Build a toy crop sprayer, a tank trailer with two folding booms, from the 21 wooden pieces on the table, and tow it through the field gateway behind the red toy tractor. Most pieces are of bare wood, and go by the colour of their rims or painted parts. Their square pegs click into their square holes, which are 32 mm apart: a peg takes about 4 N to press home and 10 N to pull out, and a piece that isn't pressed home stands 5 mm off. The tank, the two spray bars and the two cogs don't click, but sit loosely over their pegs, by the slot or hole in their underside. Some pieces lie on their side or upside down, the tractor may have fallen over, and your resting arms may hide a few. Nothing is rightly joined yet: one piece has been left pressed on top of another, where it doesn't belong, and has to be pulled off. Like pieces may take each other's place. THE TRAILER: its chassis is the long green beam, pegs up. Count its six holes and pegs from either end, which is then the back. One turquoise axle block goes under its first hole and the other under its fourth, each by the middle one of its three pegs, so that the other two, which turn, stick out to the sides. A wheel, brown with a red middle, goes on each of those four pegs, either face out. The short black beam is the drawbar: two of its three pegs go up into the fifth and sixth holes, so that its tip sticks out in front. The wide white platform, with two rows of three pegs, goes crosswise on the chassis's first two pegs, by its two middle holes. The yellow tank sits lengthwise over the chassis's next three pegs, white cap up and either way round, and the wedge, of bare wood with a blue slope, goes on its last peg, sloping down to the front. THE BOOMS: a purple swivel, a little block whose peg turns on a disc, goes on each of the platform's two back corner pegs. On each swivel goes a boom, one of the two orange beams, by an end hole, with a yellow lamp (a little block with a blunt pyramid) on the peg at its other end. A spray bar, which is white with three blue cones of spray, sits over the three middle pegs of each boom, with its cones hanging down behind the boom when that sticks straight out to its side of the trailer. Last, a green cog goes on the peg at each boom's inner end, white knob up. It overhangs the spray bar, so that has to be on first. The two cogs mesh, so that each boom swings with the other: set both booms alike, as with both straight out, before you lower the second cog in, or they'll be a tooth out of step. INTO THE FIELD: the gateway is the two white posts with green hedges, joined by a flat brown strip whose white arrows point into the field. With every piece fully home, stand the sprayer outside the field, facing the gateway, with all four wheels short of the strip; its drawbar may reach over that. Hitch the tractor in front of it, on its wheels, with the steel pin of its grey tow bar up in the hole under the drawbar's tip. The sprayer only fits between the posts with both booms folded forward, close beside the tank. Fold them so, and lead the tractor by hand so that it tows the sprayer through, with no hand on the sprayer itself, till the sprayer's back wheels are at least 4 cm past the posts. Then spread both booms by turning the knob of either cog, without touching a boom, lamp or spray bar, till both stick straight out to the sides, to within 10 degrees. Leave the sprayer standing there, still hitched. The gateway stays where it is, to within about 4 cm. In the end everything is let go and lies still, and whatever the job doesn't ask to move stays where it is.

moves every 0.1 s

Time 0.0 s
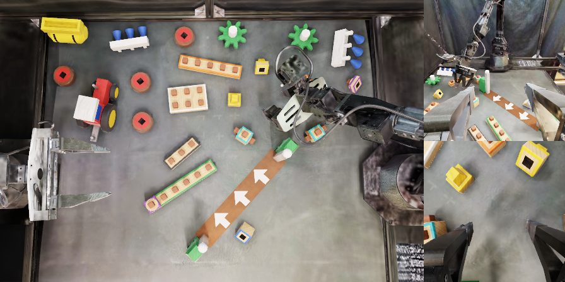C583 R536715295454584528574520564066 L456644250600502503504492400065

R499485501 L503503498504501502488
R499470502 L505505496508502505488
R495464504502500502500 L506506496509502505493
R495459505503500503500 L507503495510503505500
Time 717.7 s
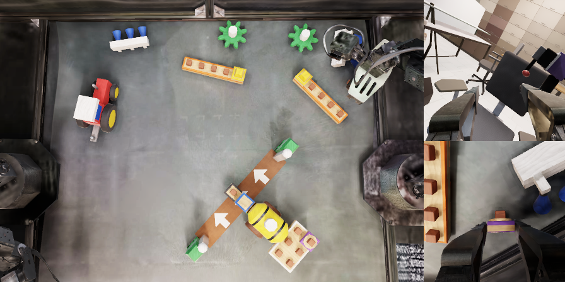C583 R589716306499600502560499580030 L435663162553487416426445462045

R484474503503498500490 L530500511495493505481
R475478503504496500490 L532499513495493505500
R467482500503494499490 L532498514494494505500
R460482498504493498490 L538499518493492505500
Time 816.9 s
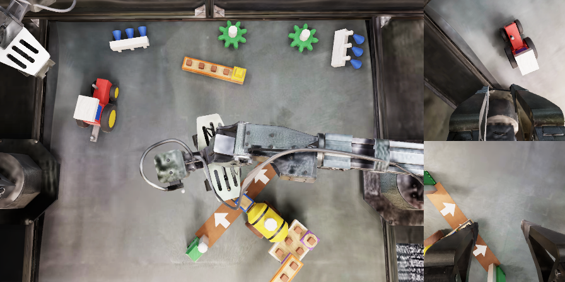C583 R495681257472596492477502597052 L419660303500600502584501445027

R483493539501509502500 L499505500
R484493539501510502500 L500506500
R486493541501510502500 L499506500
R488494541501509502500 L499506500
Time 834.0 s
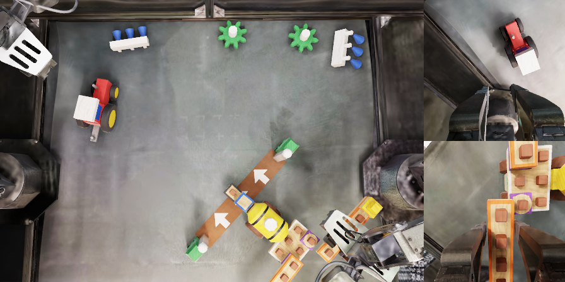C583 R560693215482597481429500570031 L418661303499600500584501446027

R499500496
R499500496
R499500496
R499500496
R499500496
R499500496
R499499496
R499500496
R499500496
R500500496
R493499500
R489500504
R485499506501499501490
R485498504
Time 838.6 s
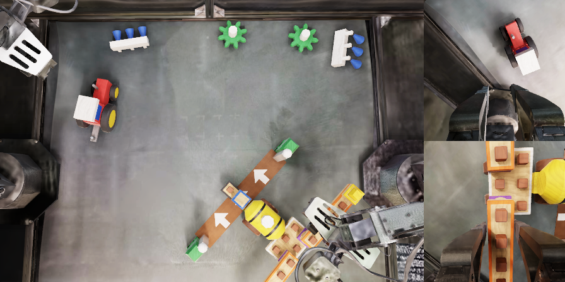C583 R553694221482597482427500568031 L418661303499600500584501446027

R494498498
R494497497
R494498497
R494498497
R495498498
R494497497
R495498498
R495498498
R495498498
R495498498
R494497497
R494495498499500502490
R495492497
R495493498
R496494498
R496496496
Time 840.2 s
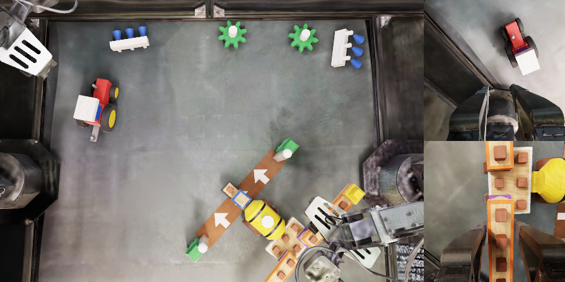C583 R553694222482597482427500568031 L418661303499600500584501446027

R497498495500500503490
R497501496
R498502496
R498503496500499500490
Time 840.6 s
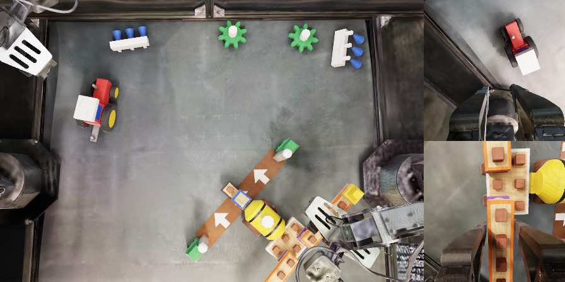C583 R552694222480596482428498569031 L418661303499600500584501446027

R499504496
R499505497
R499505496
R500504497
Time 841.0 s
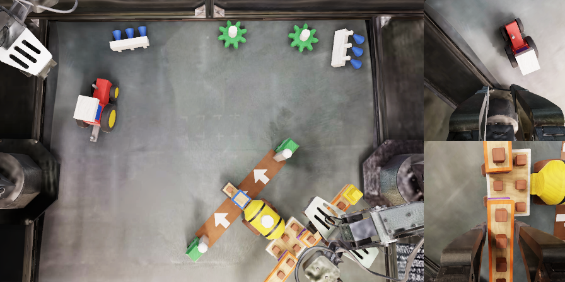C583 R552695221480596482428498569031 L418661303499600500584501446027

R500503497
R499502497
R500502497
R500502497
R499501497
R499502497
R500502497
R499502497
R499502497
R500502497
R500502498
R500502498
R499501497
R500502497
R500502497
R499501497
R499501497
R499504498500499499490
R498507499
R499507498
R499504497
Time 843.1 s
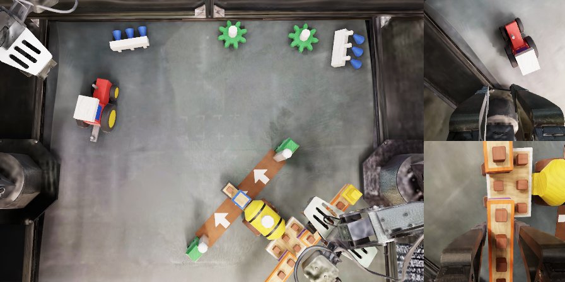C583 R552696221481596482428499569031 L418661303499600501584501446027

R500504498
R499502499
R501507501502498498490
R504511504503498496490
R507516506504497495490
R509518507505497494490
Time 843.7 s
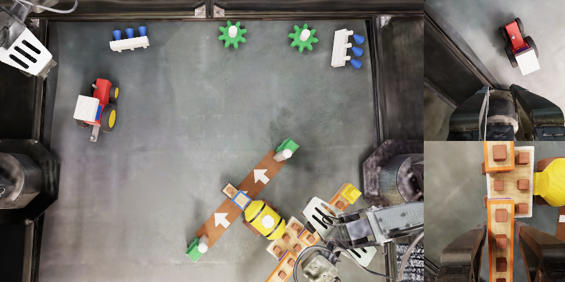C583 R552697222482597482427499568031 L418661303499600501584501446027

R508515508505498495490
R508515506504498495490
R508515506504499495490
R508515506504499495490
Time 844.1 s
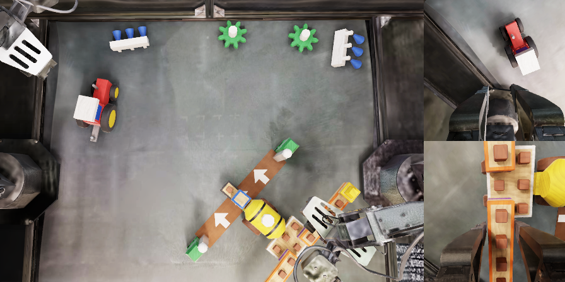C583 R552697222481597483426498568031 L418661303499600501584501446027

R508514505503499495490
R502505500500500498490
R495496494497501501490
R496497495
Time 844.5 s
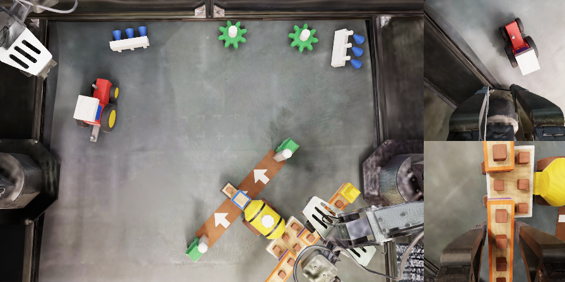C583 R552697222482597482427499568031 L418661303499600501584501446027

R498499497
R496498497
R497499498
R497499498
R497499497
R496498497
R497499498
R497499498
R497499498
R497499498
R497499498
R496498497
R497499497
R498499498
R497499498
R497499497
R497499497
R497500498
R497499497
R497499498
R497499498
R497499497
R497498497
R497499498
R497499498
R497499498
R498499499
R500499500
R499499500500500500516
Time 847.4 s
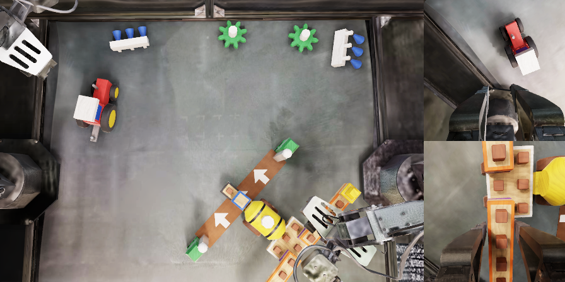C583 R552697222482597482427499568032 L418661303499600501584501446027

R499499500500500500516
R499499499500500500514
R498499499
R498499499
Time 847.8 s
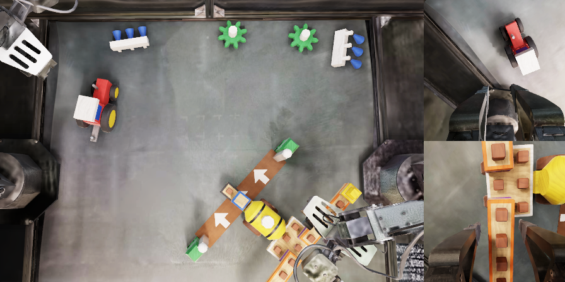C583 R553697222482597482427500568046 L418661303499600501584501446027

R498499499
R498499498
R498481503
R498464507500501501500
R490462518502504501483
R483470526504507499483
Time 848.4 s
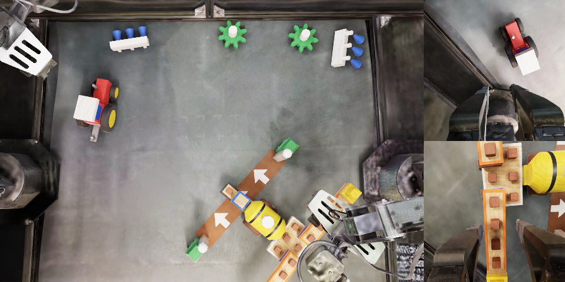C583 R553690225483597483428500570040 L418661303499600501584501446027

R479478531504508498490
R479485534504509497500
R480489536504510497500
R480492538505510497500
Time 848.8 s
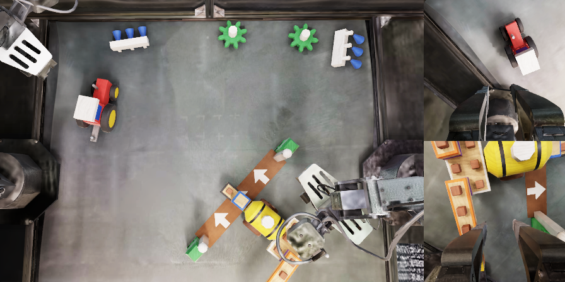C583 R547684239486599491438499579030 L418661303499600501584501446027

R485494525503506498500
R487495527503506498500
R488496532503507498500
R486496540504509497500
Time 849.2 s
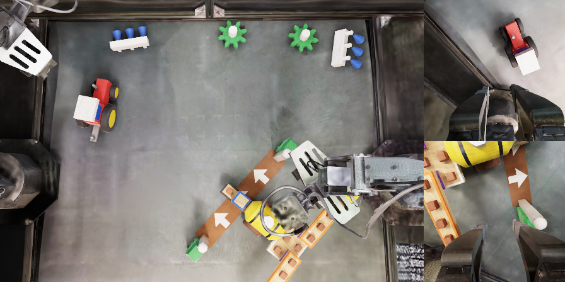C583 R545683248489599495445498583030 L418661303499600501584501446027

R489496528503506498500
R492496527503506498500
R492495532503507498500
R492496541503509497500
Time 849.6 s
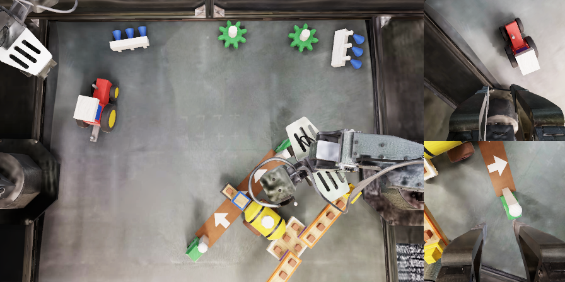C583 R543683261493600499454497589030 L418661303499600501584501446027

R493497530502506498500
R496497529502506497500
R497497532502507497500
R498496541503508496500
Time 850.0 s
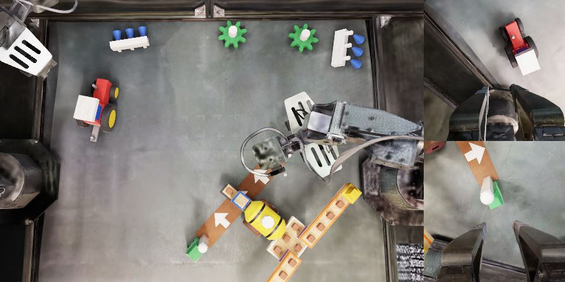C583 R544682272498600502463497593030 L418661303499600501584501446027

R498496531502506498500
R501497529502505497500
R502496533502507497500
R505497540502509496500
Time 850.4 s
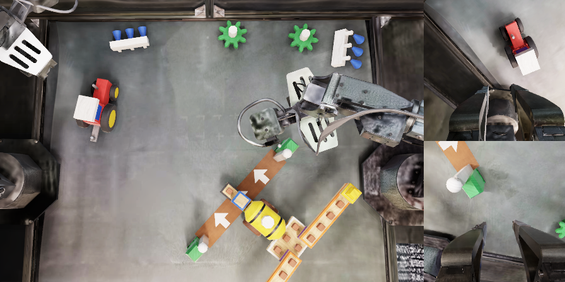C583 R546682283503600503472498596030 L418661303499600501584501446027

R503497530502506498500
R504497529502505498500
R506497532502506497500
R510497539501509496500
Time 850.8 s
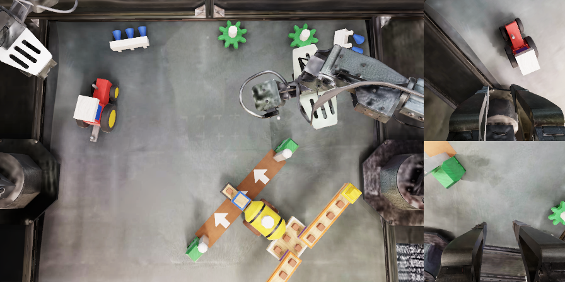C583 R549682292507600504479497598030 L418661303499600501584501446027

R507497530501506497500
R509497528501506497500
R510497530502506497500
R516497537502508496500
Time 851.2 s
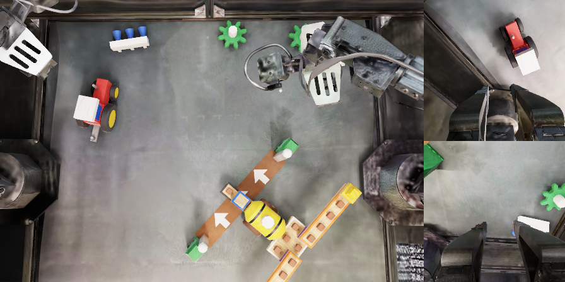C583 R555683304514599503490498599030 L418661303499600501584501446027

R511497527501506498500
R512498526501506498500
R514498529501506497500
R520500535501508496500
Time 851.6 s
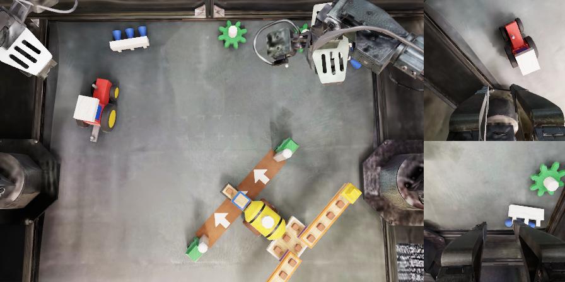C583 R561683313518598502499498600030 L418661303499600501584501446027

R514498526501506497500
R515503524501505497500
R517508525500505497500
R522512529500508497500
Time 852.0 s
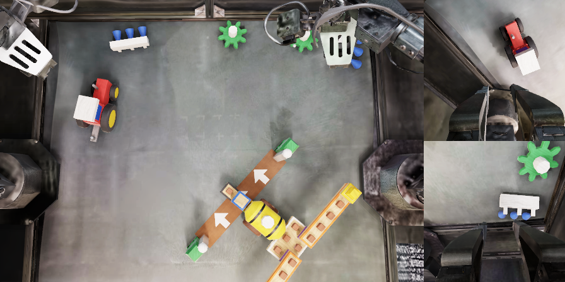C583 R569686321523597499507500600030 L418661303499600501584501446027

R515506523501506498500
R514511519501505498500
R514515517501504498500
R516518517500504498500
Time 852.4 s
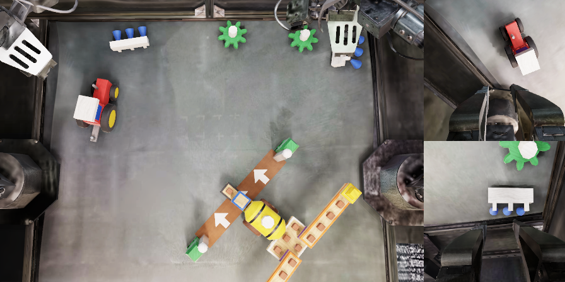C583 R574690326526597497513500599030 L418661303499600501584501446027

R517517515500505498500
R510511510500503498500
R506511506
R505510504501501499500
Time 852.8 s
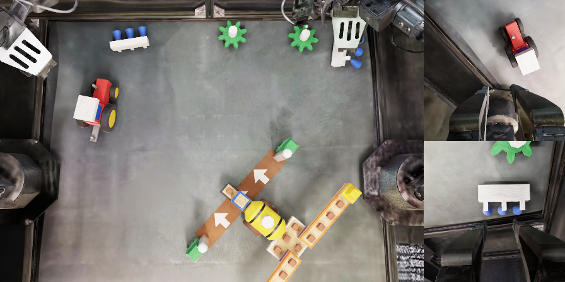C583 R579695330528596495518500598030 L418661303499600501584501446027

R505510504
R506508504
R505507504500501499500
R504507503
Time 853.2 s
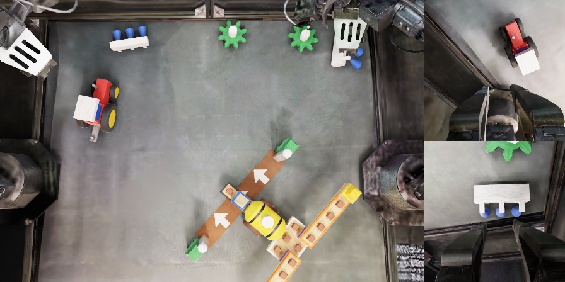C583 R581698330528596495519500598030 L418661303499600501584501446027

R504506503
R504507503
R502504502
R501503502
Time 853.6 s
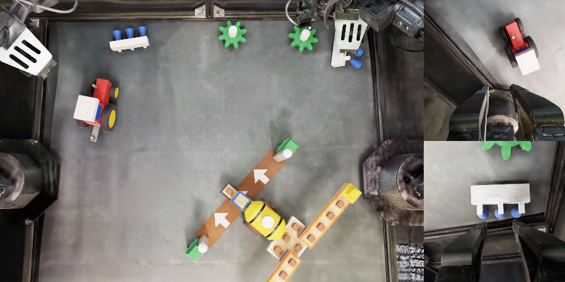C583 R583700331529596494520500598030 L418661303499600501584501446027

R499501502
R499500502
R499499502
hold
R499499502
hold
hold
hold
hold
R498499501
hold
hold
hold
R498499501
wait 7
R501508501
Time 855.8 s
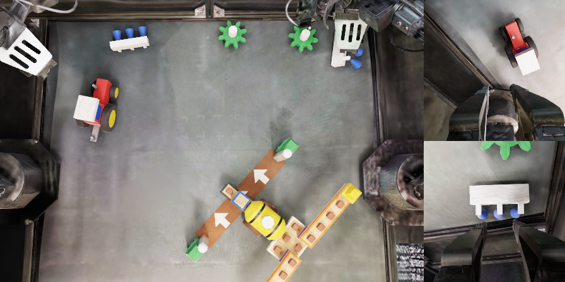C583 R583701331529596495519500598030 L418661303499600501584501446027

R502515501501499500500
R504518500
R505515498
R506513496
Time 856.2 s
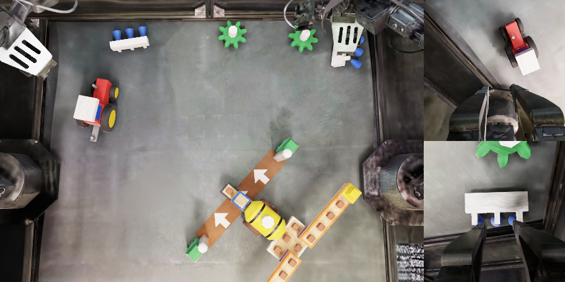C583 R583705332528596497518498598030 L418661303499600501584501446027

R506512496
R507512496
R508512496
R507511496
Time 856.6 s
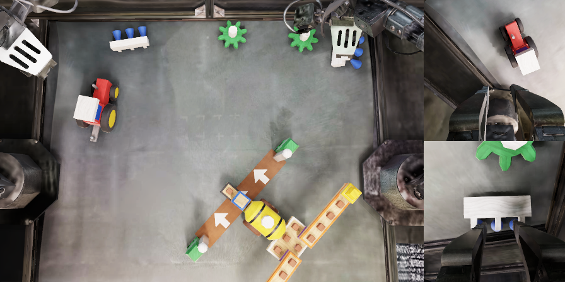C583 R583709332528596497518498598030 L418661303499600501584501446027

R507511495
R507508497
R506506497
R506504496
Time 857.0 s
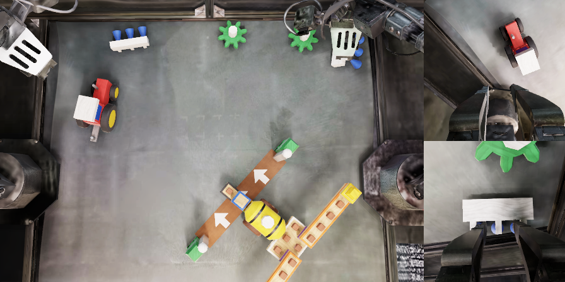C583 R584710332528596497517498598030 L418661303499600501584501446027

R505503497
R506504496
R505503497
R506504497
R505503497
R506504496
R506503497
R506504497
R506504497
R505503498
R505503497
R505504496
R505503497
R506504496
R507504496
R505503497
R504503497
R505503497
R505503498
R505503497
R506504497
R505503497
R508505496499500499500
R509506496
R509506497499500499470
R509506497498500499470
R507505498499501499483
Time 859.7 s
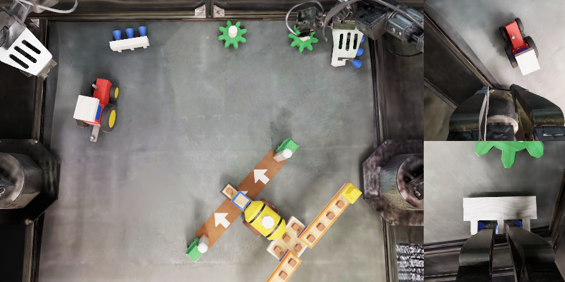C583 R585711332529596497517498598008 L418661303499600501584501446027

R505504498499500499493
R505503497499501499493
R505504497499500499493
R504504497
R504503497
R504503497
R505504498
R505504498
R504503498
R504504497
R504504498
R505503498
R505504497
R504503498
R504504498
R505504497
R498484498500500500493
R490463499502500501493
R482446496505500500493
